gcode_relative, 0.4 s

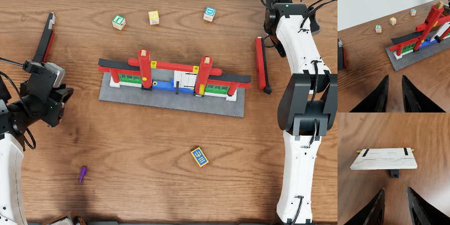R 549 -339 55, 21 -53 -82, -93 -36 0, 34. L 329 274 192, 67 -42 -61, -52 -85 1, 23. Camera 31 37 885, 33 -1 -94, 1 -100 1

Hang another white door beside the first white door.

T1 G91 G1 X0.0 Y0.2 Z0.5 A0.0 B0.2 C0.0 S34.9
T2 G91 G1 X-22.9 Y11.2 Z8.3 A-2.1 B-1.7 C-0.5 S22.9
